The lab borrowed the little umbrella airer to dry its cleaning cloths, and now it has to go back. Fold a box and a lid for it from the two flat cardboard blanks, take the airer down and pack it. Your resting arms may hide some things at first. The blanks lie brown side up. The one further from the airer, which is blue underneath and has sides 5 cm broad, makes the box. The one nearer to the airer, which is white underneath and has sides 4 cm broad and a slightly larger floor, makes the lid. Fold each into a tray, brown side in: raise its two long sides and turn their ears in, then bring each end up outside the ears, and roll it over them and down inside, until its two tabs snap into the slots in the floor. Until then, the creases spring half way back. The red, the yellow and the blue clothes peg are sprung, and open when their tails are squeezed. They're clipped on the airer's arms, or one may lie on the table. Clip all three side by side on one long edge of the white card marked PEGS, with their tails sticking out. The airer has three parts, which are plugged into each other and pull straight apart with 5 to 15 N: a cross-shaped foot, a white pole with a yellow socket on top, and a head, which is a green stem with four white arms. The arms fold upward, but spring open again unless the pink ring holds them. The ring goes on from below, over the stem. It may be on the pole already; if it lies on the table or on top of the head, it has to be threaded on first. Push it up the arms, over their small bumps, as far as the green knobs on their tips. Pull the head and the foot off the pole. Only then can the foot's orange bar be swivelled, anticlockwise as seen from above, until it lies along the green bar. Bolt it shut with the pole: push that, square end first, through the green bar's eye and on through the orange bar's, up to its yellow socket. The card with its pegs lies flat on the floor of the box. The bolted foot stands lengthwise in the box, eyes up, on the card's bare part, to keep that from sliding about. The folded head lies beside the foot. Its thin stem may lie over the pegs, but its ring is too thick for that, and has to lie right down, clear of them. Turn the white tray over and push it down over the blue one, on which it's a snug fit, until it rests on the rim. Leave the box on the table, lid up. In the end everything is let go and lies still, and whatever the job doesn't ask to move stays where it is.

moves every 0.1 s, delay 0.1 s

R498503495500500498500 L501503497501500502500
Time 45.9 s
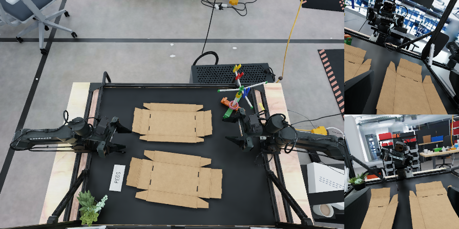C566 R553706324400492502500516599080 L453710313599501484486461409080

R497506490500500496500 L503505493503501503500
R496509489501501495500 L504506492504501504500
R496509489501501494500 L504507493504500504500
R496508489501501494500 L503506492503500504500
R496508488500501495500 L503507492503500504500
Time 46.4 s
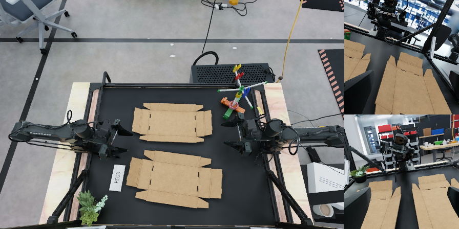C566 R552709319400499501501515599080 L454712310598507483487464408080

R496508488500501495500 L503507492503501504500
R496507490501501496500 L503506493503501503500
R496507490501501495500 L503505493503501503500
R496507490500501495500 L503507492504500504500
R496508489500501495500 L503507492504500504500
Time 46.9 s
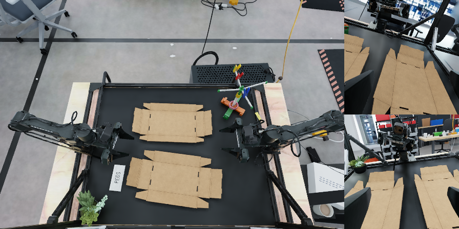C566 R550712313400508503504513599080 L456715306597514483488468406080

R496508488501501495500 L503507492503501504500
R496508488501501495500 L504506492503501504500
R496508489501501495500 L504507492504501504500
R497509489501501494500 L503506492504500503500
R497507490500501495500 L502505494503500503500
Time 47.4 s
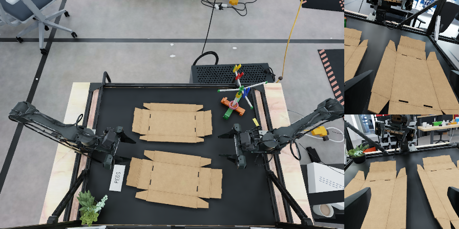C566 R548716307401516504506511599080 L458718302596522483489473404080

R497507490500501495500 L503506493503500504500
R496508490501501495500 L504506493503500504500
R496508488501501495500 L503507491504501504500
R496508488501501495500 L503507492504501504500
R496508488501500495500 L503507492504501504500
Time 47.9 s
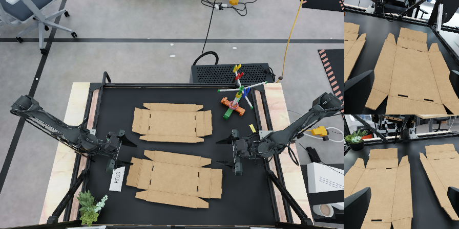C566 R546721302404526506508508599080 L459721299595528484490477403080

R496508488501500495500 L503507492503501504500
R497509488500501495500 L503506492503501504500
R497507490500501495500 L503505493503500503500
R497507490501501495500 L503506494503500503500
R496507489501501495500 L503507493503501504500
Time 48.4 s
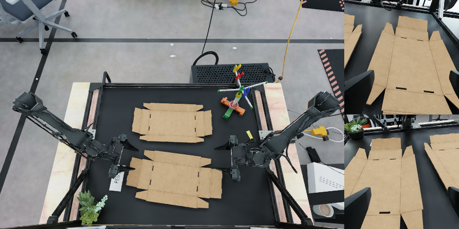C566 R544725296406534507510507599080 L461725294592537484490484402080

R496508488501501495500 L503507492503501504500
R496508489501501495500 L503507492504501504500
R497509489501500495500 L503507492504500504500
R496508488501500495500 L503506492504500504500
R496508489501501495500 L503506492503501504500
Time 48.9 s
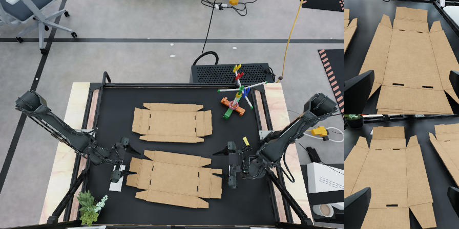C566 R543729290410542509511504599080 L462728290589544486490489401080

R497507490501501495500 L503506494503501503500
R498507491501501496500 L503505494503500503500
R498505491501500496500 L502505494503500503500
R497505492501500496500 L502504495502500503500
R498505493501500497500 L502504495502501503500
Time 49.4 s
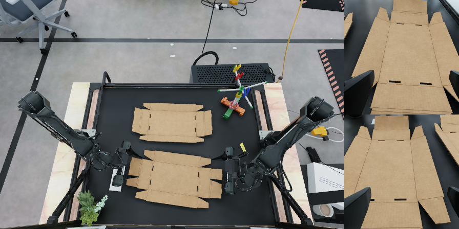C566 R541732285413549510513502599080 L464731287586549488489493401080

R498505493500500497500 L502504495502501502500
R498504494 L501504496502500502500
R498504495500501498500 L501503497
R499504496501501498500 L501502497501500502500
R499503496501501498500 L501503497
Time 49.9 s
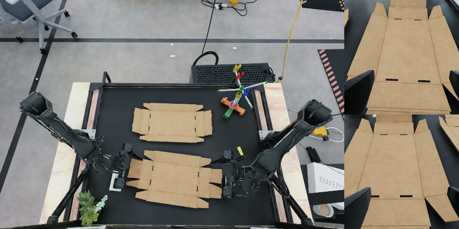C566 R540734282415552511513501599080 L464732285585552488489496401080

R499503496501500498500 L501503497501501501500
R499503496 L501503497502501501500
R499503496500500498500 L501502497
R498502496 L501503497501500502500
R498502496500500498500 L501503498
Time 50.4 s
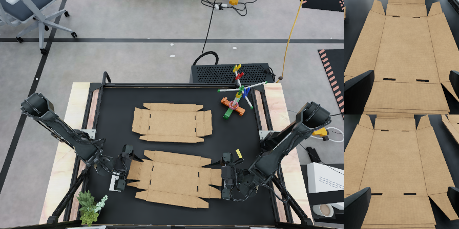C566 R540735280417555512514499599080 L465734284583554489489497401080

R499503497 L501503498502500502500
R499503497500501498500 L500503497
R499503496501501498500 L501503497502501501500
R499503496501500498500 L501502498
R500502498
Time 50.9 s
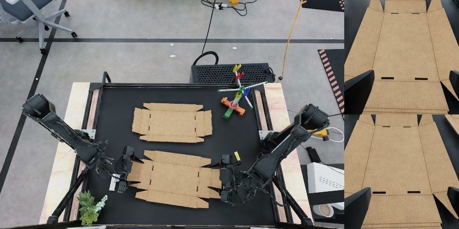C566 R539736278419557513515499599080 L465735282582556490488499401080

hold
hold
hold
R495501504 L504502496500500502500
R490501506 L508503492
R488502508500500499500 L510503490500500502500
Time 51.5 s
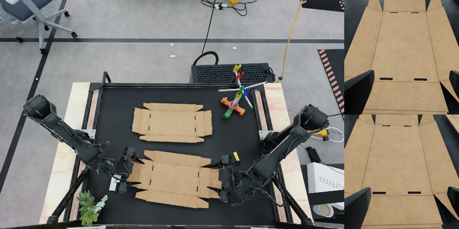C566 R538737279419558513514499599080 L466735281581558490488500401080

R488503508 L510504490
R488503508 L511503490500500502500
R488502508500500499500 L511503490
R488502508 L510503489500500502500
R488502508500500499495 L509504490
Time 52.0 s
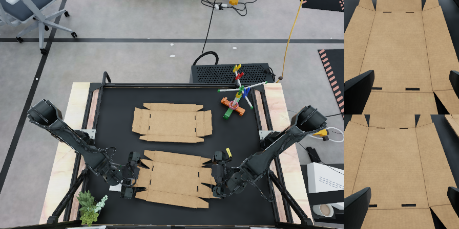C566 R532738283420559513515499599080 L472737276579560490488500401080

R488503508500499499495 L510502489500500501500
R487502508 L510504490501500502500
R487502508 L511503489
R488502508 L510504490500500502500
R488503508 L510504490
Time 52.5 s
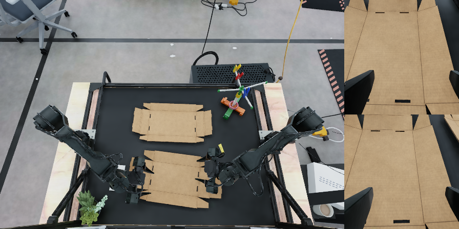C566 R526739287421560512514499599076 L477739271578562491488500401080

R488502508500500499500 L510503489500501502500
R488501508 L510503490
R488501508 L510503490500500502500
R487502508500500499500 L510504490
R487502508 L511504490501500502500
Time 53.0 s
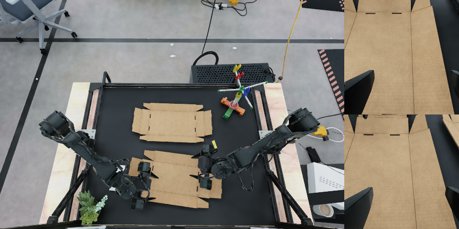C566 R520740291422561512514499599076 L482741266576565491488500401080

R488502508 L511503490
R488503508500500499500 L510503490
R487502508 L510504490500500502500
R493501505 L506502494
R493502505500500499495 L504503496
